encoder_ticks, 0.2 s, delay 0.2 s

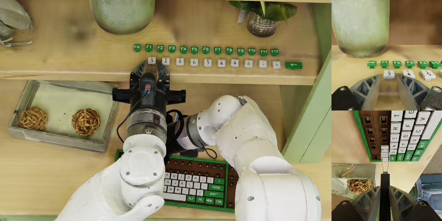R joints -163 90 94 -54 -49 19 -55, 569 39 116, 10 72 -68, -99 14 0, 15. L joints 40 -80 -44 -103 -63 41 69, 641 -1 359, 98 -3 -18, -3 -100 0, 23. Camera 9 -17 1196, 53 -1 -85, 0 -100 2
189,3068,3121,1429,1485,2265,1422,15,2500,1135,1552,877,1330,2510,2835,23

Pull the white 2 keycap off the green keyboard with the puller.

189,3068,3121,1429,1485,2265,1422,0,2537,1159,1555,786,1333,2519,2864,22
